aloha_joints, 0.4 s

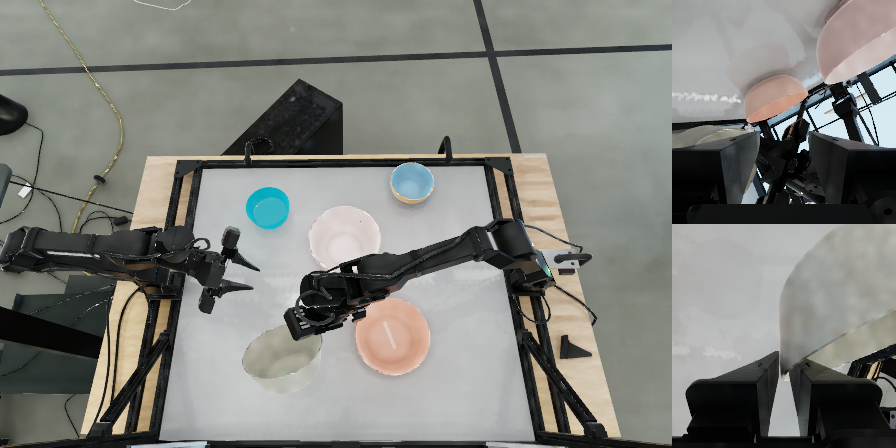R joints 12 121 103 -36 -10 79, -141 73 134, -28 52 -81, -33 73 59, 6. L joints -1 30 19 -18 7 32, -28 207 160, -15 -87 -47, 83 -37 42, 39. Camera -297 5 1016, 42 1 -91, -1 -100 -2
[-0.013, 0.529, 0.332, -0.316, 0.126, 0.558, 0.49, 0.214, 2.108, 1.794, -0.623, -0.168, 1.384, 0.08]

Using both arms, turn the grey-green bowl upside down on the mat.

[-0.035, 0.642, 0.397, -0.343, 0.196, 0.747, 0.47, 0.156, 2.073, 1.772, -0.680, -0.302, 1.511, 0.00]
